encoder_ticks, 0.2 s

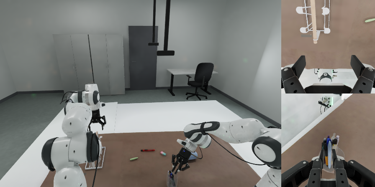R joints 25 -11 -4 -143 50 112 -133, 300 -103 132, -43 61 -67, 80 60 4, 21. L joints -4 -2 3 -93 -2 84 0, 513 436 337, -15 -3 -99, 5 -100 3, 88. Camera -411 180 976, 93 -7 -36, -7 -100 0
2329,1925,2003,426,2619,3319,534,21,2007,2022,2077,993,2021,3005,2047,88

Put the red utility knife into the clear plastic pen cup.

2320,1908,1994,442,2597,3290,563,21,2007,2022,2077,993,2021,3005,2047,88
